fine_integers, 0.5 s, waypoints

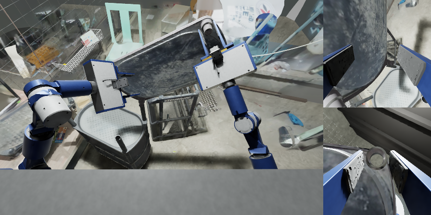R 584 -148 1257, 85 30 43, -1 -81 58, 38. L 525 106 1074, 61 -52 -60, -78 -25 -58, 70. Base. Camera 117 -1 1512, 57 -1 -82, 0 -100 1
58357,-14792,125704,13230,7624,23893,3846,52534,10641,107356,-20119,18955,-13837,6955,0,0,0

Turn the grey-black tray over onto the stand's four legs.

58357,-14788,125705,13227,7626,23890,0,56621,11035,117688,-23038,22518,-12492,7010,-1,1,-2
